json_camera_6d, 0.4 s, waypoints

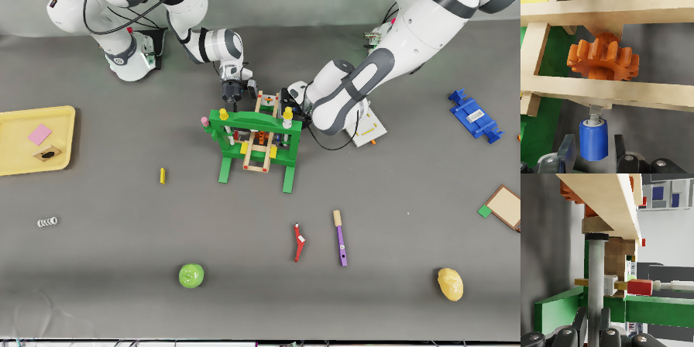R -103 -159 1116, 0 99 -13, -7 -13 -99, 12. L 82 -121 1108, -42 48 77, 0 -85 53, 34. Camera 1061, -4 -32 -95
{"right": {"position": [-0.103, -0.159, 1.116], "rotation": [0.998, -0.013, -0.067, -0.068, -0.132, -0.989], "gripper": 0.012}, "left": {"position": [0.082, -0.121, 1.108], "rotation": [-0.906, -0.222, -0.362, -0.004, -0.848, 0.530], "gripper": 0.034}}

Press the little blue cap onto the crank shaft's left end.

{"right": {"position": [-0.089, -0.157, 1.113], "rotation": [0.996, -0.057, -0.062, -0.069, -0.130, -0.989], "gripper": 0.000}, "left": {"position": [0.082, -0.122, 1.108], "rotation": [-0.906, -0.225, -0.358, 0.000, -0.846, 0.533], "gripper": 0.000}}
